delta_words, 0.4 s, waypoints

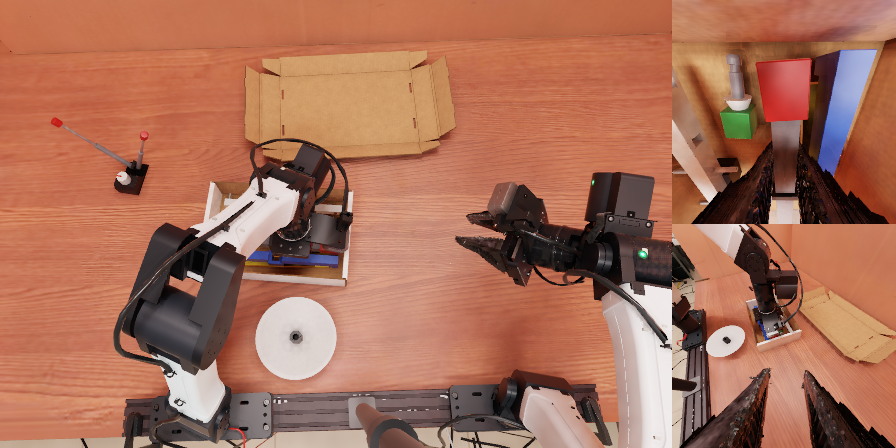R 183 639 210, -78 51 37, 44 1 90, 32. L -83 862 260, -1 100 -3, -9 -3 -100, 20. Camera 885, -1 95 33, 100 1 0

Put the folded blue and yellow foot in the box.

R right 0 close 1 L left 1 up 4 near 13 tipaway 1 ccw 3 tipright 1 close 13
